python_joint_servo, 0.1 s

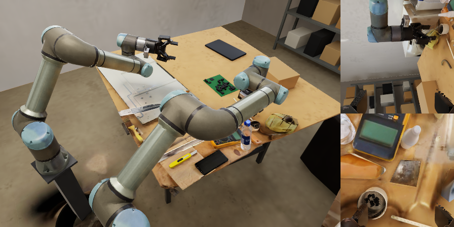R joints 82 -34 41 -99 -91 6, 859 -283 110, 3 -1 -100, 22 97 0, 88. L joints 85 -51 84 -203 -144 -76, 759 148 355, 50 -85 -13, 0 14 -99, 87. Camera -129 -574 993, 54 47 -69, 65 -76 0
right.servo_j([1.433, -0.599, 0.713, -1.727, -1.589, 0.105])
right.gripper.move(0.088)
left.servo_j([1.478, -0.882, 1.468, -3.543, -2.510, -1.332])
left.gripper.move(0.087)

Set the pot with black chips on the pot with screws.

right.servo_j([1.369, -0.514, 0.608, -1.669, -1.580, 0.075])
